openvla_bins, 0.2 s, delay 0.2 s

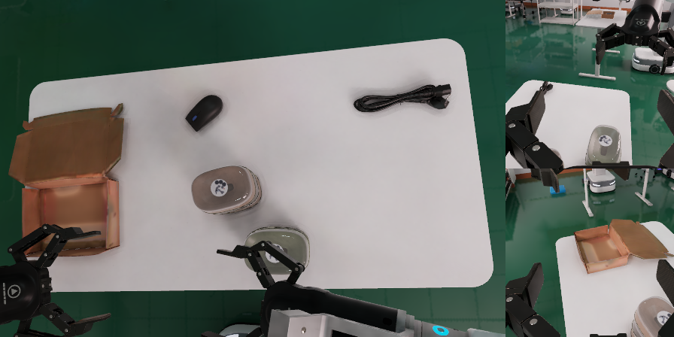R -60 164 474, -90 -9 42, 17 -97 15, 103. L -191 137 465, 98 -21 0, 20 96 -20, 103. Camera 894, -16 -13 -98

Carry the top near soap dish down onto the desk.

147 130 169 125 172 113 255 128 128 128 128 128 128 255
